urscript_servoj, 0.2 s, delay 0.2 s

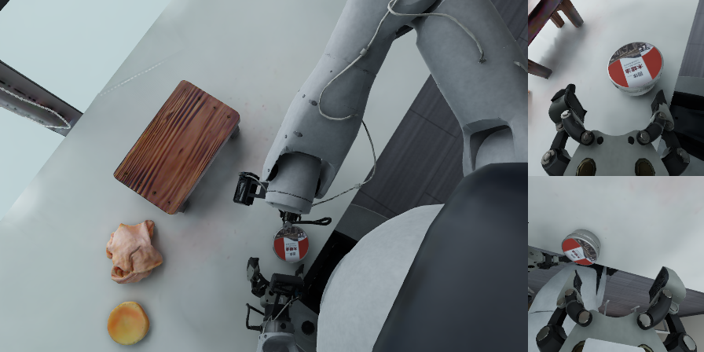R joints 20 -63 -37 -123 61 57 21, 226 -92 124, -9 0 -100, 30 -95 -3, 120. L joints 86 -34 -19 -111 88 13 6, 180 53 40, 46 -77 -44, -89 -38 -27, 120. Camera 249 3 917, 8 -13 -99, -85 -53 0
servoj([0.3495, -1.0941, -0.6507, -2.1528, 1.0582, 0.9893, 0.3706]) # right
rq_move(0) # right
servoj([1.4987, -0.5988, -0.3241, -1.9410, 1.5340, 0.2302, 0.1017]) # left
rq_move(2) # left

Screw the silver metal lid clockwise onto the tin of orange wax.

servoj([0.2380, -1.5127, -0.6475, -2.0813, 1.6607, 0.9810, -0.2873]) # right
servoj([1.5972, -0.6474, -0.3612, -1.8362, 1.5219, 0.3282, 0.2710]) # left
rq_move(0) # left
